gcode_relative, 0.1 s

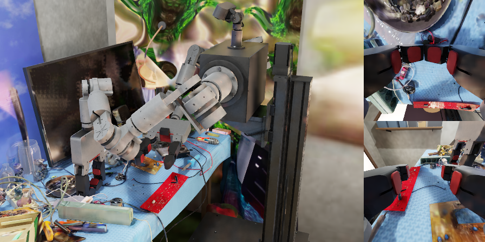R 298 135 94, -7 96 -27, 100 7 0, 106. L 482 316 -8, 1 0 -100, 0 -100 0, 0. Camera -420 1593 866, 35 -87 -34, -93 -37 0

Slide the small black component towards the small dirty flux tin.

T1 G91 G1 X0.0 Y0.0 Z0.0 A0.0 B0.0 C0.0 S105.9
T2 G91 G1 X0.8 Y-0.1 Z-1.9 A0.0 B0.2 C0.4 S0.0
